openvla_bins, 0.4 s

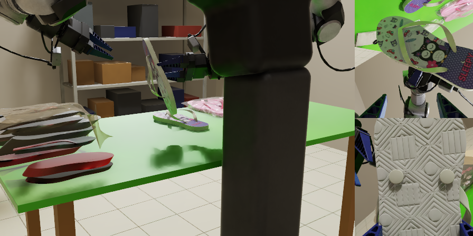R -58 -153 1224, -100 2 -9, -8 35 93, 70. L -197 -187 1114, 73 43 52, -20 -60 77, 51. Camera 347, 0 -97 -23

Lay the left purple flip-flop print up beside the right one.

126 119 123 130 117 161 132 137 129 129 108 126 108 123
